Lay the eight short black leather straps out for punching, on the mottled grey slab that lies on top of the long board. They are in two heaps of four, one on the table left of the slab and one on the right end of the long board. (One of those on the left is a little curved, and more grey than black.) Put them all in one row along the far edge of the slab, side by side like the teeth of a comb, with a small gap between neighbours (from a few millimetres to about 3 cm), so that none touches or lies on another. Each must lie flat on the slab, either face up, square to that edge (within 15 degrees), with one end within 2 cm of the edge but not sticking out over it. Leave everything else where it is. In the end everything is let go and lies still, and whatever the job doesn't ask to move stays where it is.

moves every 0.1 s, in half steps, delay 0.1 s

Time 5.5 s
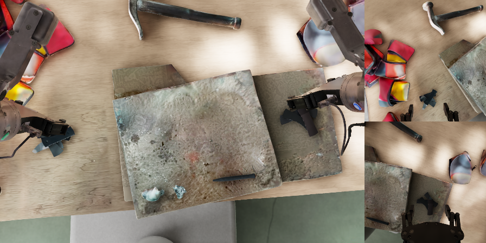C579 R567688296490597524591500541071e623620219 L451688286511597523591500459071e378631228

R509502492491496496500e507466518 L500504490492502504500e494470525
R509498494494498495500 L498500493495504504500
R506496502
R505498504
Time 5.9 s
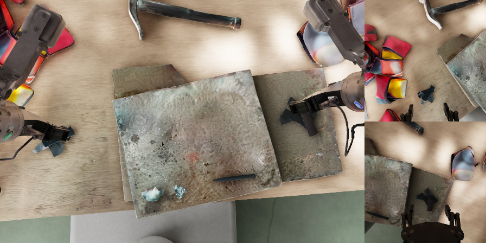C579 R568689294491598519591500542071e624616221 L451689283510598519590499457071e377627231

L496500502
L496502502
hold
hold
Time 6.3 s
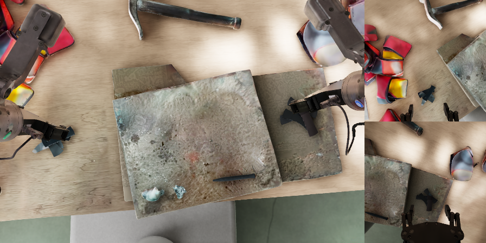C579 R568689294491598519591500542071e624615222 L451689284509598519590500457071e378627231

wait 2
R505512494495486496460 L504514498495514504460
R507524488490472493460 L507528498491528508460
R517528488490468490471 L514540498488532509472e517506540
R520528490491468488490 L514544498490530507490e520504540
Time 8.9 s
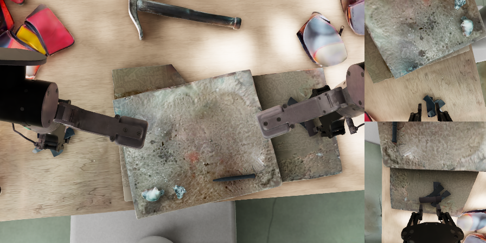C579 R573703287499600500465500594031e621596237 L457707283503600501468502405031e395593265

R500498500500416500500e502512497 L490498497499592504500
R498502499500416500500 L497498500499586502500
R498502499498416499500 L497498500500588503500e502496501
R496500499500416500500 L496498502502588501500e489512494
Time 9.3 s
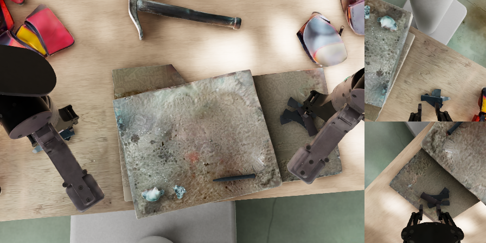C579 R574703287500600500415500553031e621597237 L455707282500600500413500451031e400584267

R497500500499416502500e500508500 L504500495497584498500
R497500498499416502500e500512500 L503500500498584499500
R497502498499418502500 L500500503502586501500e494512498
R496500495497416500500 L498500499500586503500e480526493
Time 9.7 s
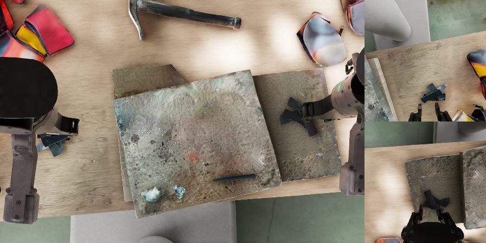C579 R574703288500600501400500491031e621598238 L455707282500600500401500516031e400585267

R494500498499452502500 L505500496498584499500
R495500496499492502500 L505500496497586498500
L502498497497586500500e483526492
L500498497499586502500e480532490
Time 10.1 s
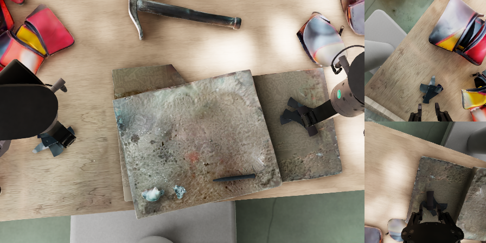C579 R574703287500600500407500464031e621598238 L454707283500600500433499574031e398587266

R497500498 L506500495498546499500
R497500498 L505500494498510499500
L504500498
L504500498
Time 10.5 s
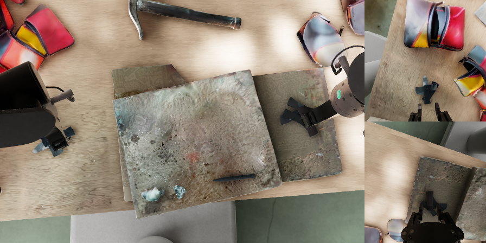C579 R573703287500600500407500464031e621598238 L454707282499600500456499590031e396591265

L502500497
hold
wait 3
R506522482508498503500 L482520491497504508500
R512546464515496506500 L460542483492506514500
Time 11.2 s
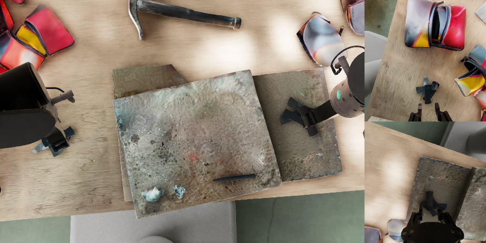C579 R573704287499600502407500463031e621598237 L454707282499600500457500590031e396591266

R508542456508498506500 L463538483492506514500
R502528474 L482528491497502508500e499528502
R499522494 L495522496e494532498
R501516498 L500516497
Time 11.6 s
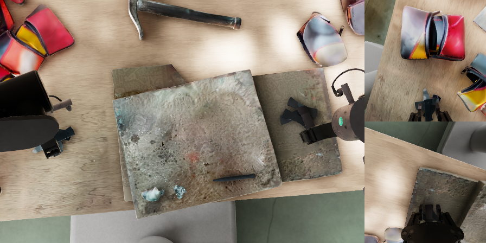C579 R575711282496600508407500462031e623600231 L449714280492600497459500591031e398595267

R501510498 L499510502
R500506500 L499506504
R500506500 L499504502
R500506500500498500478 L499506502500500500478
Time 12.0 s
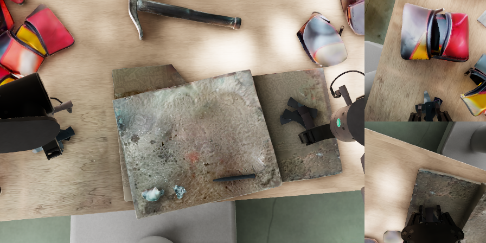C579 R575712282496600508407500462031e623601232 L449715279492600496459500591031e397598267

R500506500500498500478 L499506502500500500478e495514496
R500504497500500500486 L498506506502500501485e495512496
R501504498500500500490 L494504508502500501492
R501502498500500500491 L494502508502500501492
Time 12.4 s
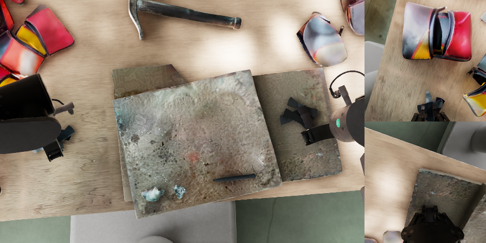C579 R575713282496600508407500462018e623601232 L450716278493600495460502591017e397599267

R501502498500500500491 L494502508502500501492
L494502508
R501494498 L494494508
R501484498 L494484508
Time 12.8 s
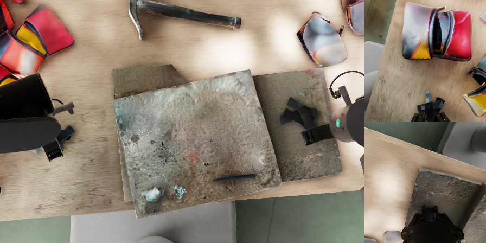C579 R575713282496600508407500462018e623601232 L450716279493600495460502591017e396598266

R500440500491500496490 L495444506506498492490
R500400503483500492490 L499408504510498483490
R497428518494498495490 L498436506508500489490
R497474518 L499478504
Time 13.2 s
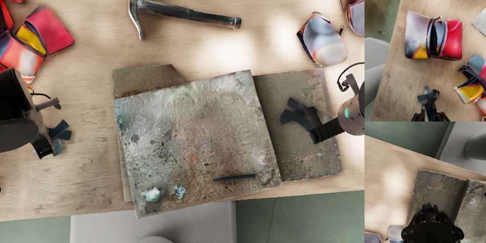C579 R575699281500600500407500463018e623598231 L449704280500600500459500591017e390593260

R499496502
hold
hold
R476502512500504500490 L508498503500484500490
R451504523500508500490 L519496504500468500490
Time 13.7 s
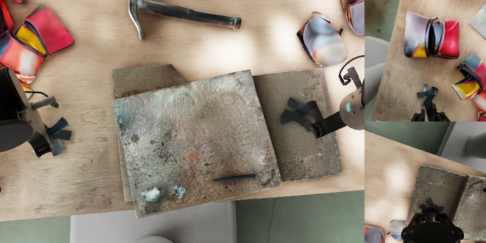C579 R573699282500600500407500464018e622598235 L450703279500600500455500589017e389592259

R437508528500506500490 L527498507500470500490
R435512527500506500490 L527500507500474500490
R441512526501506498490 L524500508502478501490
R441512526501506498490 L527500507502478501490
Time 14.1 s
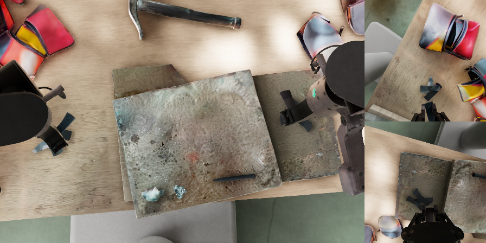C579 R561701287499600500405499469018e617597246 L454703280500600499438501579017e391594262

R438514526500506500490 L531500508500476500490
R441514526500506500490 L530500510500478500490
R442518524500506500490 L537500510502474501490
R439520525500508500490 L547502510502468501490
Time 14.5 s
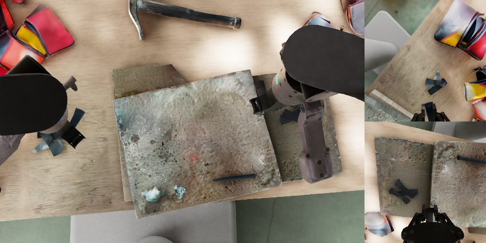C579 R549703292500600500403500474018e609598257 L460703281500600499425500566017e396594266

R464520515498506499505 L552502511502466501490e535516526
R489518504 L552504511500466500490e534520525
R500514500 L553506509501466498490
R500508500 L552504511502466501490
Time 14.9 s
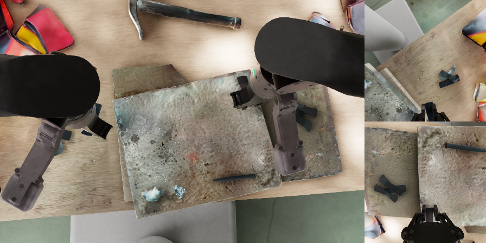C579 R543707295500600499403500477018e603600263 L472703284500600500408500540017e405597272

R499504502502500501514 L548506509500466500490
L547506510501466498490
R501492498 L542508507500464500490
R500480500500500500493 L541508505500464500490
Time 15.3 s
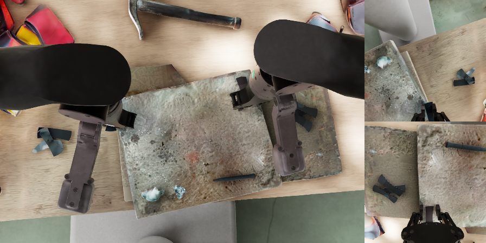C579 R543707295500600500403500477031e603600263 L481704286500600500401500514017e412600276

R508482499500486500491 L534508505500466500490
R517490498500470500493 L529506504500466500490e529502511
R528494493500468500506e522506477 L516512502500480500504e526496509
R532492491500468500507e526506472 L503516502
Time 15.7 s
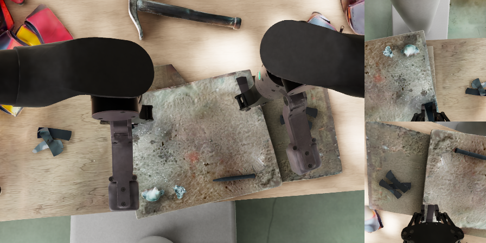C579 R546704294500600500407500463023e605599261 L486705286500600500400500493017e416602278

R532494487499468502506 L497514500
R534492488499468502500 L500508500
R538492489499468502500 L500504500499500502514
R540494487500468500500
